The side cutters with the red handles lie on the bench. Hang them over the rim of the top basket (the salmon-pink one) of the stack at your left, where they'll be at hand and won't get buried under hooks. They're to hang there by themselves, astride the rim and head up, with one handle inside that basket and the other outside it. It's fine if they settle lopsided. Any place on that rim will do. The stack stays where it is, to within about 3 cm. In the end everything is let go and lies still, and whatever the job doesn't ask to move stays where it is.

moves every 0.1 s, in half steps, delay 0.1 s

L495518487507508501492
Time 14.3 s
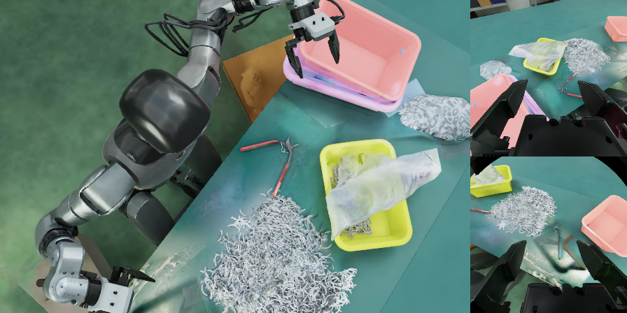C573 R459744246578561483477502403082e407739282 L550723366533556424409499459082e493713401

L489536472516516500492
L483554457524524498491
L480564452529528498495
L485548465521522497500
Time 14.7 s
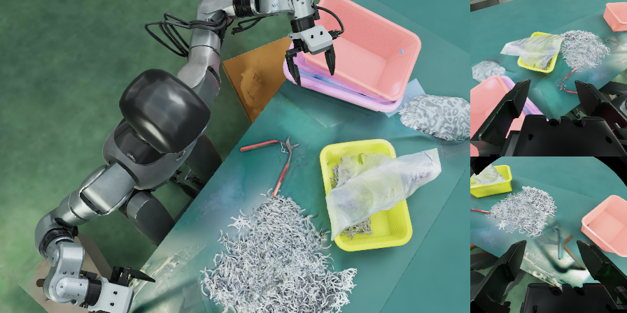C573 R459744246578561483477502403082e407739282 L548731361525564427405502470070e494714400

L487550464522522499494
L486556458524524498494e514484497
L487546464522522499500e514484497
L483548461520522498495
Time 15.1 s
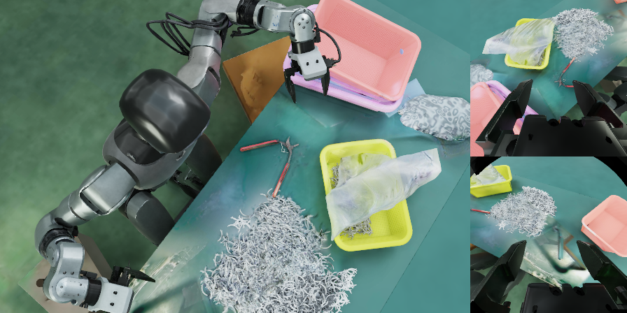C573 R459744246578561483477502403082e407739282 L545740355516574435402506482065e496713400

L484552454521526497495
L484544463520522498500
L485548465522522499494
L483556461524524498494
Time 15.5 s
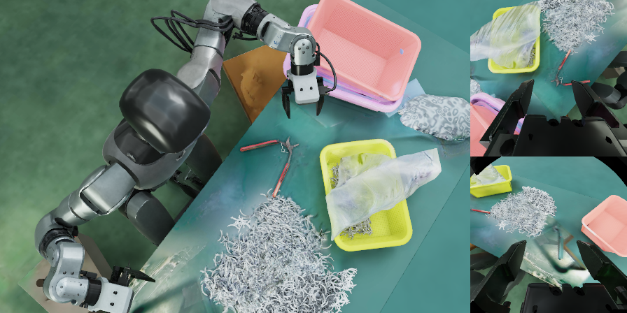C573 R459744246578561483477502403082e407739282 L543748348509581441400508496058e501710398

L486548467521520500500
L485548469520520498495
L485554465524522498495
L485546469520520498500
